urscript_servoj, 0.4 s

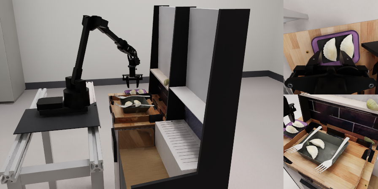R joints 36 19 17 0 52 137, 270 198 54, 2 0 -100, 98 -18 2, 36. Camera 45 -1062 451, 20 92 -33, 98 -21 0
servoj([0.6322, 0.3395, 0.2934, -0.0065, 0.9144, 2.3916])
rq_move(89)

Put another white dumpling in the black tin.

servoj([0.6342, 0.3811, 0.3234, -0.0037, 0.8646, 2.3832])
rq_move(91)
